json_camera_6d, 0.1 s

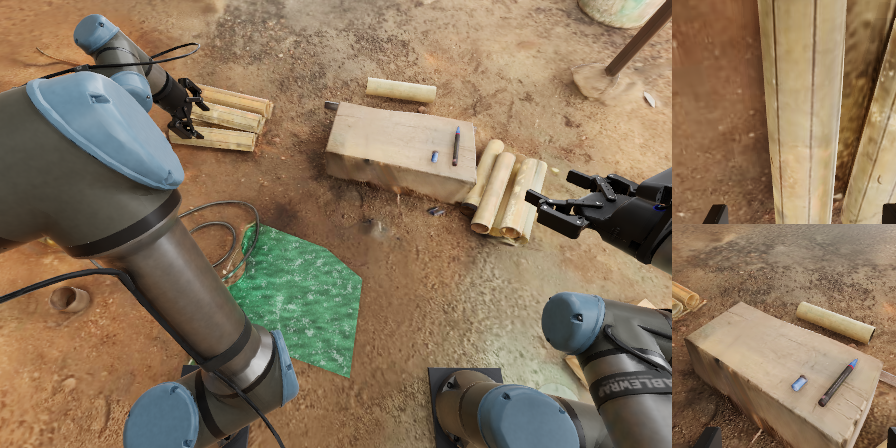R 362 -68 518, -37 -53 76, 91 -38 18, 88. L -373 -283 854, 24 23 94, 10 -97 21, 82. Camera 818, 0 -41 -91
{"right": {"position": [0.362, -0.068, 0.518], "rotation": [-0.200, -0.758, -0.620, 0.906, -0.384, 0.177], "gripper": 0.088}, "left": {"position": [-0.373, -0.283, 0.854], "rotation": [-0.965, -0.043, 0.257, 0.098, -0.973, 0.207], "gripper": 0.082}}

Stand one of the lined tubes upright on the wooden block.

{"right": {"position": [0.362, -0.068, 0.520], "rotation": [-0.199, -0.760, -0.618, 0.906, -0.383, 0.179], "gripper": 0.088}, "left": {"position": [-0.374, -0.285, 0.863], "rotation": [-0.965, -0.011, 0.264, 0.069, -0.974, 0.214], "gripper": 0.083}}
